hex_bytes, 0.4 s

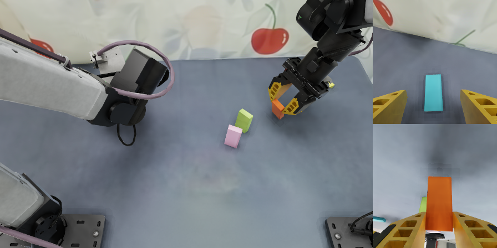R 215 460 367, -37 92 -13, 56 11 -82, 29. L -166 468 420, -37 53 76, 90 1 43, 62. Camera 537, 0 83 56, 100 -1 0

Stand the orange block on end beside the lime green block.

7D179F87580867592BFFF8037FA7FB800800800577
